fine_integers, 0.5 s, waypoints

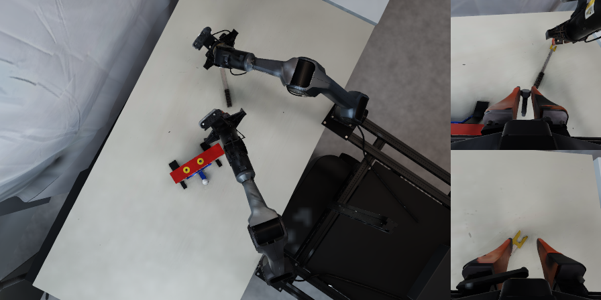R 515 -314 48, 26 -34 -90, -28 -92 27, 44. L 395 -81 107, 44 -41 -80, -42 -88 21, 19. Camera 297 66 1469, 2 -4 -100, -90 -44 0
51475,-31449,4784,27703,-3382,4458,4406,39455,-8080,10707,26530,-5112,7626,1857

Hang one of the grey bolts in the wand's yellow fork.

49115,-28414,4949,26191,-12001,5772,4492,36827,-5880,15955,23050,-4226,11934,452
